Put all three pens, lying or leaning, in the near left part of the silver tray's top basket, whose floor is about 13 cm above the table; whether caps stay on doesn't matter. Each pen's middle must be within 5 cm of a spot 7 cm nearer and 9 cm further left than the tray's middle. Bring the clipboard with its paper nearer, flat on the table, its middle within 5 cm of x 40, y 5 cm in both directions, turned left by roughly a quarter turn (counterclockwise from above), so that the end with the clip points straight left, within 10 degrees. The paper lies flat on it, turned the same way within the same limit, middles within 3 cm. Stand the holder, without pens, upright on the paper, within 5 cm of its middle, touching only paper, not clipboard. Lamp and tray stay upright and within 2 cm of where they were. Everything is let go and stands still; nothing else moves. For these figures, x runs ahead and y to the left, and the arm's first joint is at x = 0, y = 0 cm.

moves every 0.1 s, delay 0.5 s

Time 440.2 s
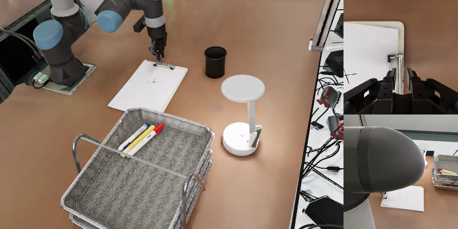C548 R473667487499600501540500592029

R559479466
R561489465
R562493465
R558497467
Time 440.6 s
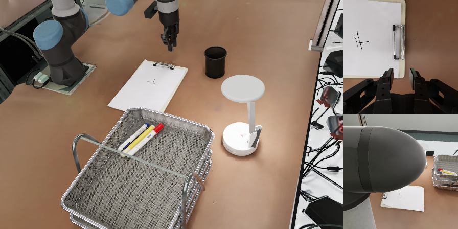C548 R489651478499600501539500592030

R554497468
R540497475
R530498481
R514499490
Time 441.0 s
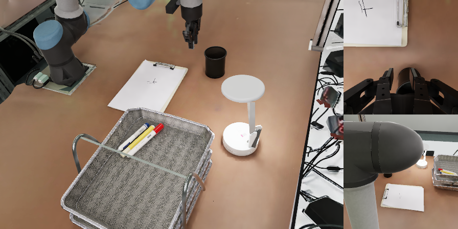C548 R511645466500600501539500592030

R507500494
R500500498
R500499498
R500499498
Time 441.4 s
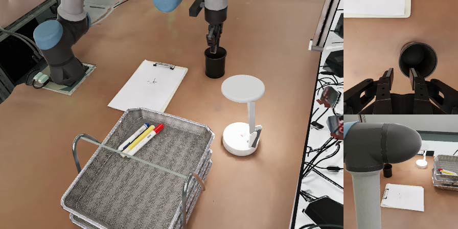C548 R527645458500600501539500592030

R500499498
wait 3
R493505502
R487511505
R483521507
R485527506
R491531504
R496530502
